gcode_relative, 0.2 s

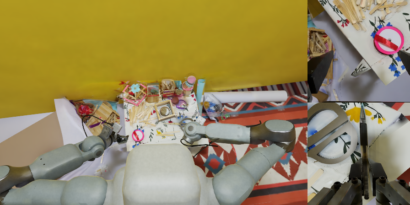R 329 -217 37, 19 -15 -97, -61 -79 1, 9. L 333 201 129, 46 -29 -84, -53 -85 0, 88. Camera 9 9 1287, 40 1 -92, -2 -100 -2

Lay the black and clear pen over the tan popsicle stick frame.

T1 G91 G1 X7.1 Y6.8 Z18.9 A-0.2 B0.3 C4.8 S0.0
T2 G91 G1 X0.0 Y0.0 Z0.0 A0.0 B0.0 C0.0 S89.3
